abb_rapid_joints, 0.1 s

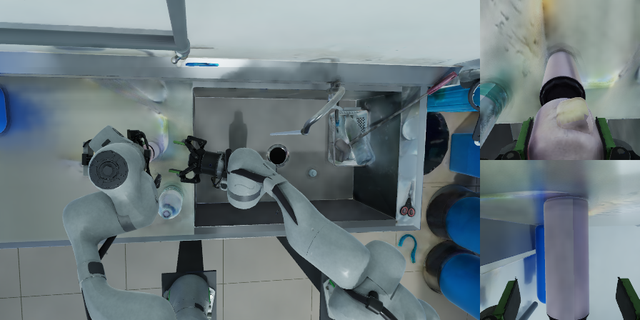R joints 33 52 17 -86 116 151 33, 516 354 438, 16 91 -37, -98 17 -1, 88. L joints 9 3 5 -124 -1 127 -75, 530 434 567, 1 0 -100, 100 0 1, 61. Camera 598 285 1506, -9 -14 -99, 0 -99 14
T_ROB_R: MoveAbsJ [33.4,51.9,17.5,-85.8,115.7,150.8,33.1], vmax, fine, tool0;
T_ROB_R: g_MoveTo 87.6;
T_ROB_L: MoveAbsJ [8.5,3.1,5.1,-123.8,-1.0,127.0,-75.0], vmax, fine, tool0;
T_ROB_L: g_MoveTo 60.5;

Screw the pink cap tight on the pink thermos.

T_ROB_R: MoveAbsJ [35.2,54.5,17.3,-81.1,113.9,152.3,36.1], vmax, fine, tool0;
T_ROB_L: MoveAbsJ [8.7,4.3,5.3,-125.5,-1.2,129.9,-74.5], vmax, fine, tool0;
T_ROB_L: g_MoveTo 20.6;
